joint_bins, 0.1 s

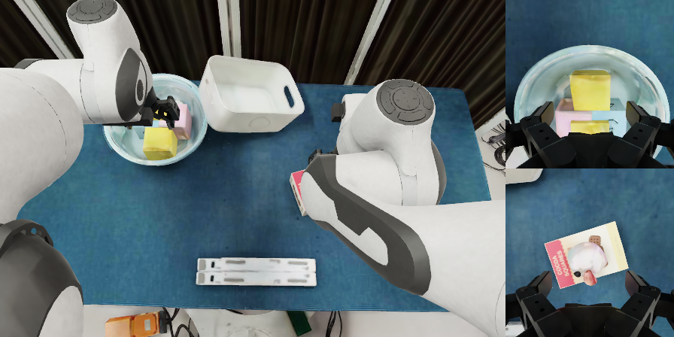R joints -8 -1 19 -143 -1 150 -37, 489 -155 166, 13 1 -99, 8 -100 0, 85. L joints -24 16 26 -123 -9 137 138, 563 269 150, -1 1 -100, -9 100 1, 85. Camera 186 7 859, 38 3 -92, 9 -100 1

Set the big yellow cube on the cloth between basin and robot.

128 128 128 128 128 128 128 254 129 128 127 128 128 128 128 255
